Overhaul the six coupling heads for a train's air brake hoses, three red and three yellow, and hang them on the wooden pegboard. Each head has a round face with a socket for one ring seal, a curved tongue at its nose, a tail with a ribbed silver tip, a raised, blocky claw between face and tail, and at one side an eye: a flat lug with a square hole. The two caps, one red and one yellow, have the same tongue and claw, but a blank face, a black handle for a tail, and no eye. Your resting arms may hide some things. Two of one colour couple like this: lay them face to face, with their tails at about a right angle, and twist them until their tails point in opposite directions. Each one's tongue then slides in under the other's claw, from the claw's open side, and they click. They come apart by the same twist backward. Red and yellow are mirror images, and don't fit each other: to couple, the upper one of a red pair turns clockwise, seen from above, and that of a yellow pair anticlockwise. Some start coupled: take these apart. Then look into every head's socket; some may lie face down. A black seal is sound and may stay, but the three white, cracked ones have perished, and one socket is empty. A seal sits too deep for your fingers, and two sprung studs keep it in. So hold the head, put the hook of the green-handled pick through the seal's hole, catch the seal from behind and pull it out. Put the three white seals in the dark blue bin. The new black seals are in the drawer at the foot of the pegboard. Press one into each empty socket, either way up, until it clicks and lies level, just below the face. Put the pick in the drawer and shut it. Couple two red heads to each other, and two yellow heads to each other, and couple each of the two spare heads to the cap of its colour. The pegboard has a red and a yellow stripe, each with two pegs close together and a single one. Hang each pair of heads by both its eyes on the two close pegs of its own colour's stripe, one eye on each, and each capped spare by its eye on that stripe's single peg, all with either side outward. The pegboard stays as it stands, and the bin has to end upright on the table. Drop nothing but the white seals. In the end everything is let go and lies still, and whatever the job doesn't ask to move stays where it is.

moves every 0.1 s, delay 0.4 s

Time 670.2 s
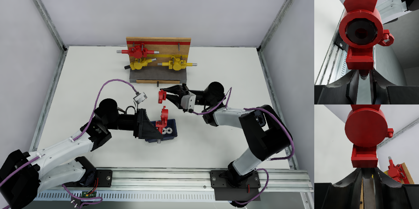C560 R502678367401489502509424564017 L504676322600505494502413451017

R502504505501504501490 L500502500
R502504504501504501490
R502504503501503501490
R501505502
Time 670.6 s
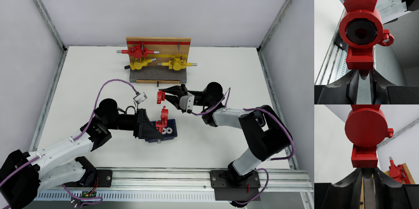C560 R502679367401490502509424565017 L504676322600505494502413451017

R501505500
R500506500
R500506500
R499505500
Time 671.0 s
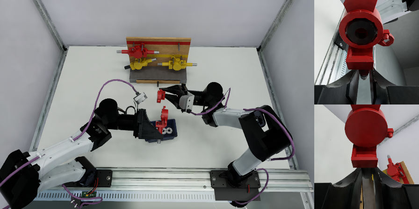C560 R502678369401489505512423563017 L504676322600506494502413451017

R499504500
hold
hold
hold
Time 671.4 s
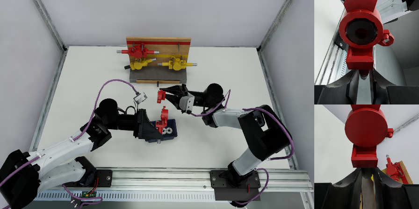C560 R502679369401488506513423563017 L504676322600506494502413451017

hold
hold
hold
hold
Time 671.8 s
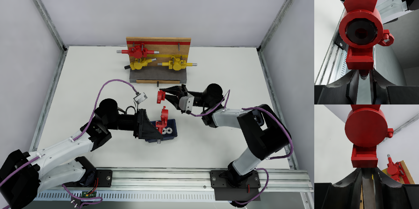C560 R502679369401489506512423563017 L504676322600506494502413451017

hold
R500499497 L500500503
R500499494500500499490 L501500506500499501490
R499498489 L502500510
R499496487501501499490 L502499514
R500492488 L502496514
R501491490 L502492514503499498490
R502493492 L501487514505500497490
R502495492 L501484514506500496490
R502495494 L501483512506501496490
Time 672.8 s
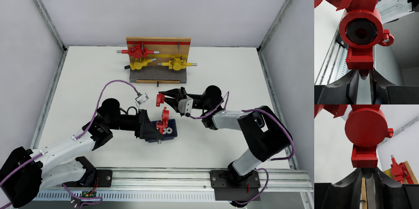C560 R501681365401490505511424564017 L505680324599509494506411455017

R501493494 L501483511507501495490
R501493494 L501483511507502495490
R501494494 L501483510507501495490
R502494496 L501482508507501495490
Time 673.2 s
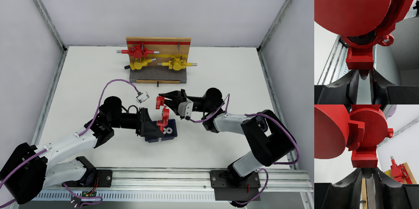C560 R501680363401490505511423563017 L505681326599511496508410457017

R502494498 L500481506508501495490
R502495499 L500481506508501495490
R502495499 L500482505508501495490
R502495499 L500482506508501495490
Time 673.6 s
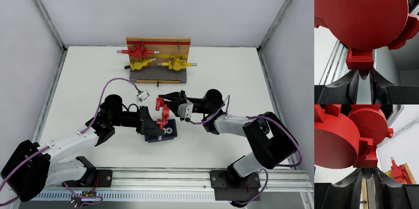C560 R501680361401490506511423563017 L505682328599511495508410458017

R502495499 L500484505507501496490
R501497499 L500489503505501497490
L500495500503501498490
hold
